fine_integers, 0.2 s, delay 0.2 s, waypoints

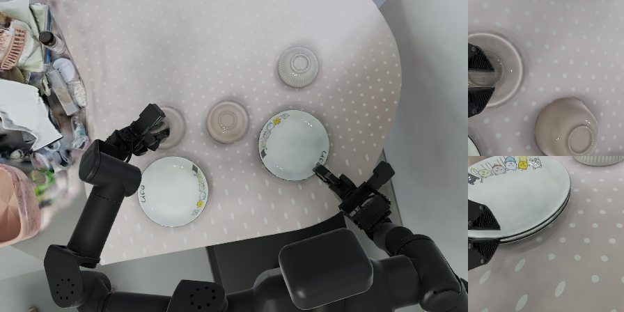R 237 -127 48, 50 30 -81, -69 -42 -59, 11. L 449 291 87, 19 -40 -90, -86 -52 4, 20. Camera 280 118 1540, 4 -1 -100, -21 -98 0
23739,-12727,4773,-22305,12620,-4090,1136,44871,29081,8684,24693,-13790,5437,1987

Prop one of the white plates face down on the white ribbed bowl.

23146,-13113,6273,-22323,12541,-4061,0,42914,29492,10684,25224,-11943,5447,1891
